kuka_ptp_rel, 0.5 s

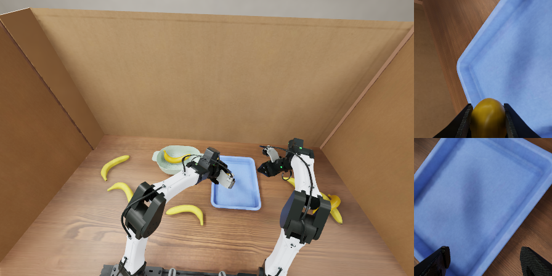R joints -16 116 106 -68 -34 -47, 440 -284 189, 33 48 -82, 59 -78 -21, 57. L joints -35 117 90 -18 23 90, 417 -113 160, 33 -69 -64, -58 39 -72, 25. Camera -49 -19 901, 69 3 -72, 6 -100 2

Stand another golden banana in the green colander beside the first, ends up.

R: PTP_REL {A1 -5.15, A2 -5.82, A3 -11.31, A4 9.78, A5 7.68, A6 5.85}
R: GRIP(57.5)
L: PTP_REL {A1 6.05, A2 2.35, A3 8.54, A4 -13.89, A5 -3.47, A6 -5.83}
L: GRIP(0.0)
